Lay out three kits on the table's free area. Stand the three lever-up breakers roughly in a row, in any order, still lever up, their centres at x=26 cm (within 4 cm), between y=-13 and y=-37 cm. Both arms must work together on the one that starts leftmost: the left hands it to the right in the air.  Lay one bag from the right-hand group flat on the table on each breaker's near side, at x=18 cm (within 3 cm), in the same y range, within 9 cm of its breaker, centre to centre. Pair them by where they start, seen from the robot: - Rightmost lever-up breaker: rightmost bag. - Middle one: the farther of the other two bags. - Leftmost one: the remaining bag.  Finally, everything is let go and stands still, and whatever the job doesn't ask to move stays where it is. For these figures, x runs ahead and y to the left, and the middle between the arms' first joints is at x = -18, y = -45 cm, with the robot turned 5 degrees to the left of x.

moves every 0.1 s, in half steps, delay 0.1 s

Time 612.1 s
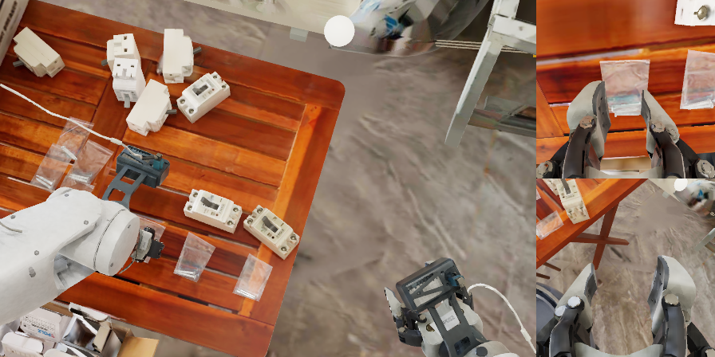C570 R544746302459552575588500548053e614676200 L453773322509597522593500464033e389685262

L500502500500500500509
L500500500
L502476499
L502452499
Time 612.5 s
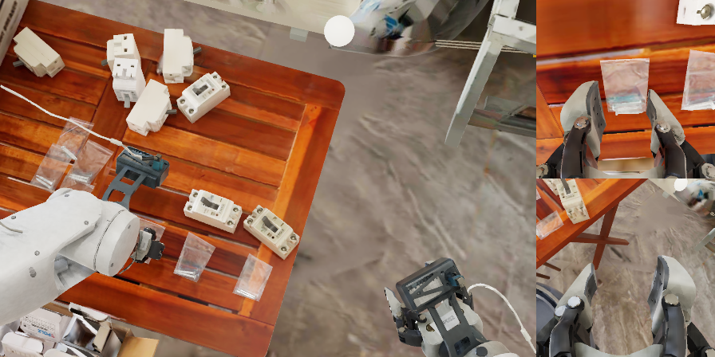C570 R544746302459552575588500548053e614676200 L453772321508597521593500464043e389685262

L502460506
L502484506
hold
hold
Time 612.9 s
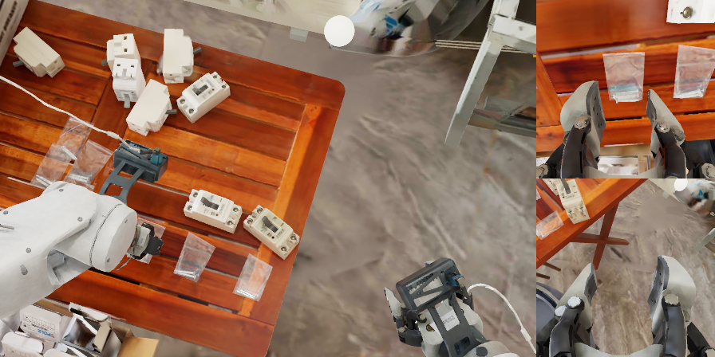C570 R544746302459552575588500548053e614676200 L453767322509597522593500463043e388683263

L511492528508504497500
L521486556515506495500
L518486553513504496500
L518486553513506494507
L524484564515508493507
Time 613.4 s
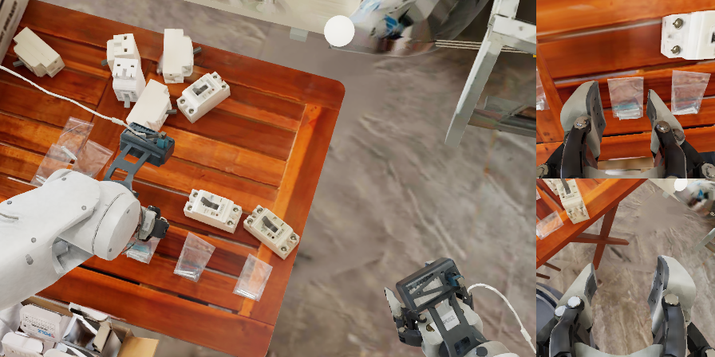C570 R544746302459552575588500548053e614676200 L457765331513595530591500459045e390684265

L524480572517506494500
L524480572516506492505
L526482571516508492500
L524482572516506492500
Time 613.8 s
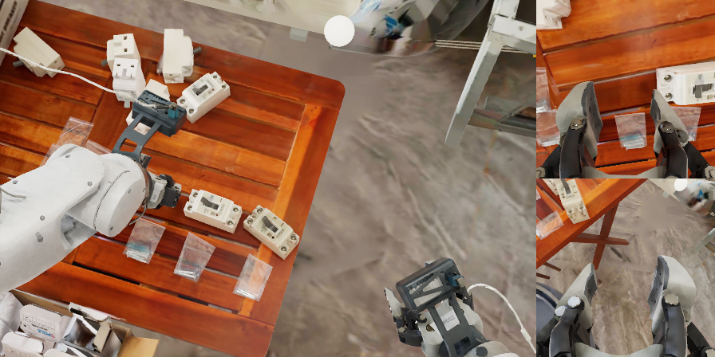C570 R544746302459552575588500548053e614676200 L462761345520590539589500454053e394685268

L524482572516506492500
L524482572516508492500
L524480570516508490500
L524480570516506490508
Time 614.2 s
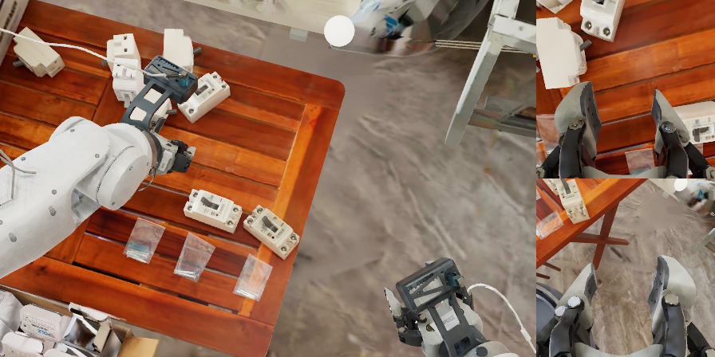C570 R544746302459552575588500548053e614676200 L468758359528583547586500449053e400685272

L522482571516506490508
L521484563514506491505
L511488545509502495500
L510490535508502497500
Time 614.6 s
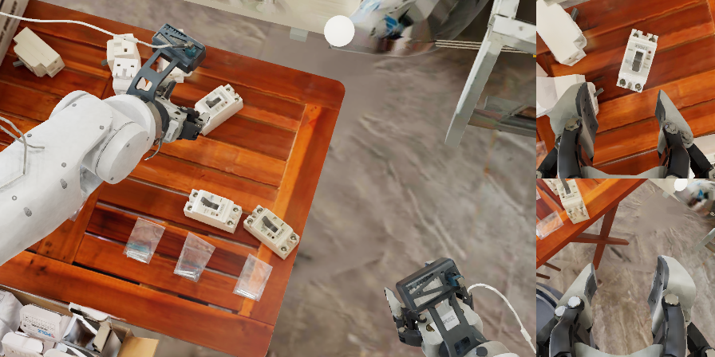C570 R544746302459552575588500548053e614676200 L471755371535577553584500446061e405685275

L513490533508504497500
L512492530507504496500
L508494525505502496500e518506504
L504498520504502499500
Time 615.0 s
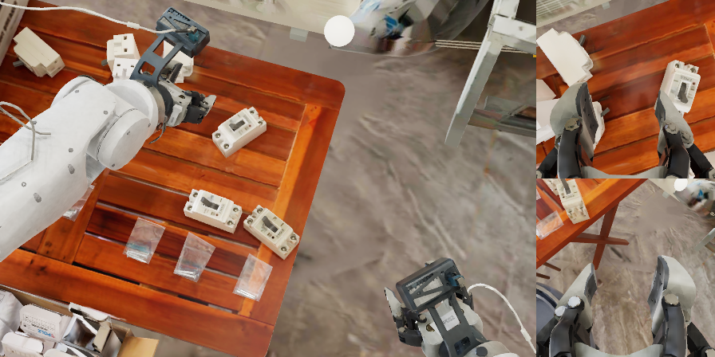C570 R544746302459552575588500548053e614676200 L473753377538574556583501444061e408685277

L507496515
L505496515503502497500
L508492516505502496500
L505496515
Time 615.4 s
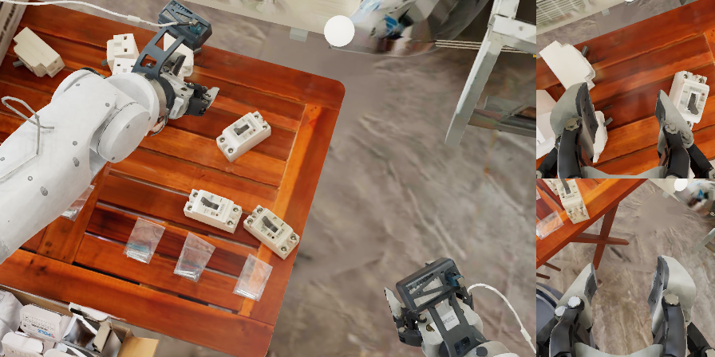C570 R544746302459552575588500548053e614676200 L474753379540572557582500443061e411685278

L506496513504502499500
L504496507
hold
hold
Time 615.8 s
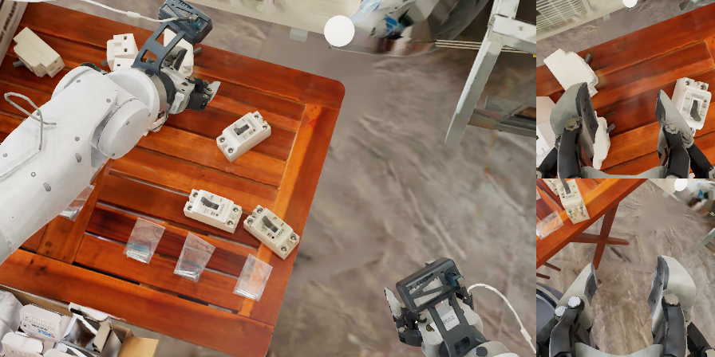C570 R544746302459552575588500548053e614676200 L475752381541571558582500442061e412685279

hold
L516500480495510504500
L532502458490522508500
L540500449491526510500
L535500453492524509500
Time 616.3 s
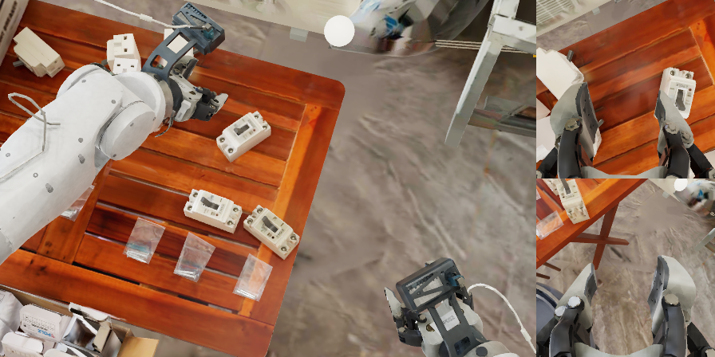C570 R544746302459552575588500548053e614676200 L480753374544576549574500433061e411684279

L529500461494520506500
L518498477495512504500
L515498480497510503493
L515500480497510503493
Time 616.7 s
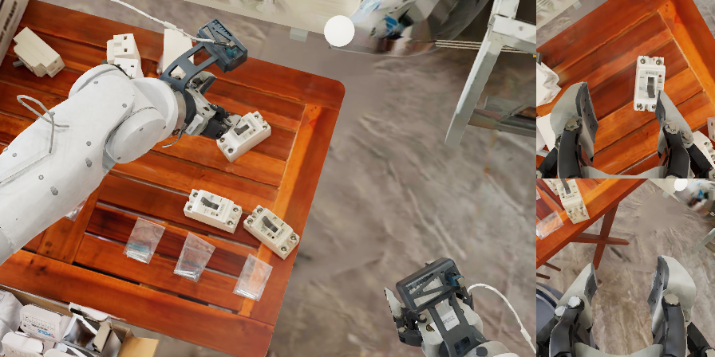C570 R544746302459552575588500548053e614676200 L485753368546579541567500425059e411683279

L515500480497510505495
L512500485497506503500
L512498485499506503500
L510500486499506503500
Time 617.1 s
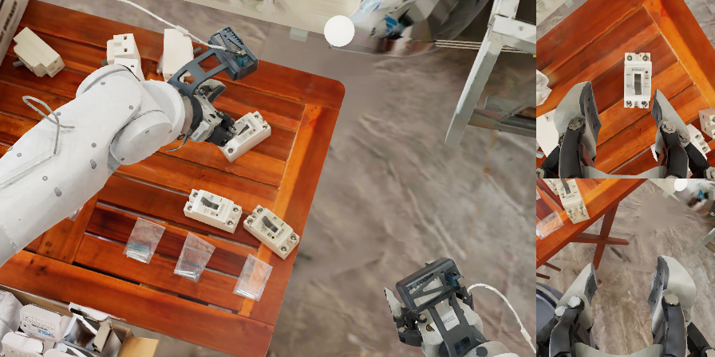C570 R544746302459552575588500548053e614676200 L487753364546581537563500422054e412683280

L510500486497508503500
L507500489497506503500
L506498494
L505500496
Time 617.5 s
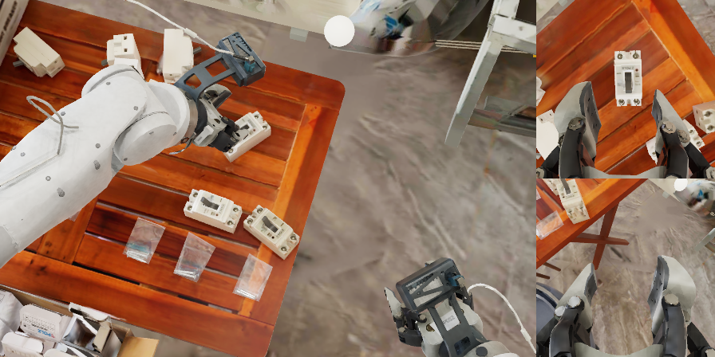C570 R544746302459552575588500548053e614676200 L488753362546582534560500420054e412683280

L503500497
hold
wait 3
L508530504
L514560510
